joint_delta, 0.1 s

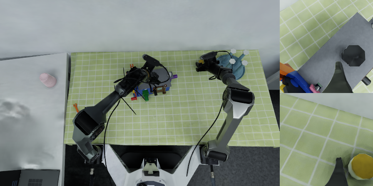R joints -12 128 -76 88 25 -113, 532 -329 25, 67 26 -69, 36 -93 0, 50. L joints -41 107 -94 6 50 -12, 377 -13 184, 41 -28 -87, -56 -83 0, 47. Camera -4 -1 999, 33 5 -94, 0 -100 -6

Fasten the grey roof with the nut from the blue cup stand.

R500500500501500500467 L500500500500500500501
